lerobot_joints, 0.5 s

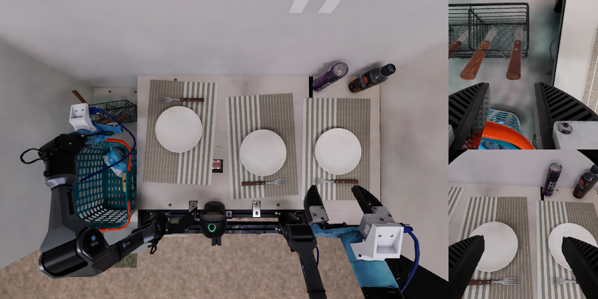R joints 1 41 -68 -2 71 0, 203 -285 327, 77 -2 -64, 2 -100 4, 96. L joints 23 102 -77 -9 46 21, 404 437 92, 40 6 -91, 13 -99 -1, 39. Camera 300 0 761, 2 -1 -100, 0 -100 1
{"right_j1.pos": 0.8, "right_j2.pos": 41.3, "right_j3.pos": -68.0, "right_j4.pos": -1.7, "right_j5.pos": 71.5, "right_j6.pos": -0.4, "right_grip.pos": 100, "left_j1.pos": 22.7, "left_j2.pos": 101.8, "left_j3.pos": -76.7, "left_j4.pos": -8.6, "left_j5.pos": 46.5, "left_j6.pos": 21.0, "left_grip.pos": 40}

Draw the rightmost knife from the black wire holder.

{"right_j1.pos": -0.7, "right_j2.pos": 40.1, "right_j3.pos": -66.7, "right_j4.pos": -0.4, "right_j5.pos": 70.0, "right_j6.pos": -1.8, "right_grip.pos": 100, "left_j1.pos": 22.4, "left_j2.pos": 104.7, "left_j3.pos": -76.8, "left_j4.pos": -9.5, "left_j5.pos": 43.2, "left_j6.pos": 21.2, "left_grip.pos": 40}
